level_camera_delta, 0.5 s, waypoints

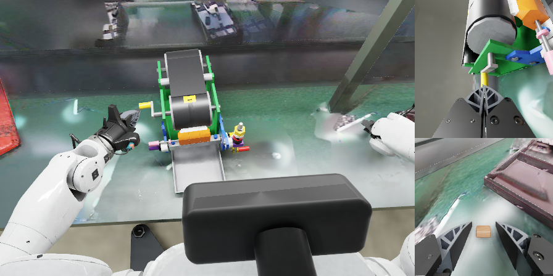R 594 859 507, 42 78 47, 75 0 -66, 48. L -207 696 490, 37 33 87, 6 93 -37, 0. Camera 872, 0 87 50, 100 0 0

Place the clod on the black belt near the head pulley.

R500500500500500500452 L500500500500500500500
